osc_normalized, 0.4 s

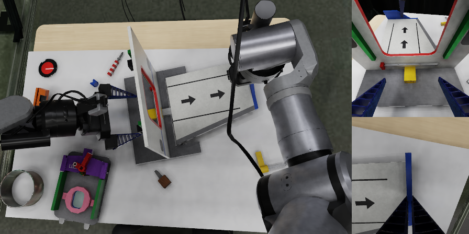R 428 -287 46, 17 4 -98, 20 -98 0, 8. L 328 10 68, 17 -85 -51, -98 -20 0, 101. Camera 155 -203 856, 21 13 -97, 3 -99 -13

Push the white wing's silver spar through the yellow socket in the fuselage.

[-0.013, 0.047, 0.001, 0.000, 0.000, 0.000, 1.00, 0.000, 0.000, 0.000, 0.000, 0.000, 0.000, -0.96]
